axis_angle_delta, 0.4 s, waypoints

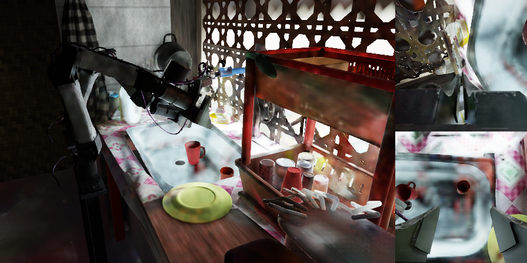R 395 -310 185, 86 -2 -51, -2 -100 0, 87. L 465 -18 115, 92 13 -37, -37 0 -93, 5. Camera -86 -1213 550, 42 83 -37, 89 -45 0

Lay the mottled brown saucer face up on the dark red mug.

right position: 0.0 0.0 0.0; rotation: -0.75 -0.66 0.09 0.2
left position: -5.4 -3.2 -3.6; rotation: -0.21 0.14 0.97 13.9; gripper: 0.0
